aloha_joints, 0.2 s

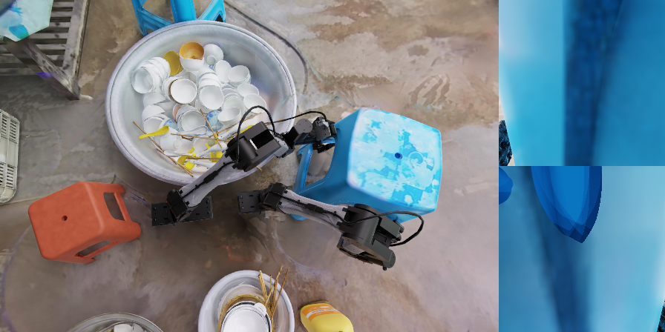R joints -126 139 55 64 -73 -22, -120 -589 270, 61 -79 -11, -79 -61 5, 86. L joints -64 153 91 55 22 9, 224 -463 279, 6 -99 -12, -99 -5 -9, 85. Camera -105 -18 1129, 27 -10 -96, -14 -99 6
[-1.125, 2.675, 1.594, 0.953, 0.380, 0.150, 0.90, -2.203, 2.418, 0.965, 1.111, -1.279, -0.383, 0.91]

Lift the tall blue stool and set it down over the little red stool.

[-1.126, 2.677, 1.593, 0.943, 0.365, 0.135, 0.48, -2.204, 2.412, 0.980, 1.088, -1.266, -0.398, 0.48]
